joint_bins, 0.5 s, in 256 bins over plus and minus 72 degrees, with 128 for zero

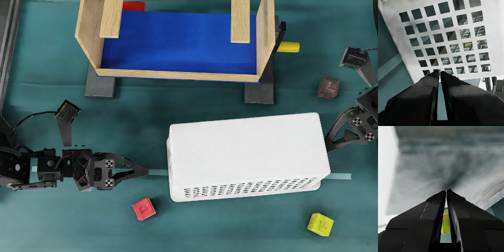R joints -56 -6 74 -102 -64 107, 15 -237 79, -49 73 -48, 37 -33 -87, 0. L joints -16 11 67 -24 -58 -70, -29 97 72, 9 -93 -35, -22 -36 91, 0. Camera -130 2 690, 29 2 -96, 2 -100 -1

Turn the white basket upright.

136 129 129 142 131 124 0 128 128 128 128 128 128 0
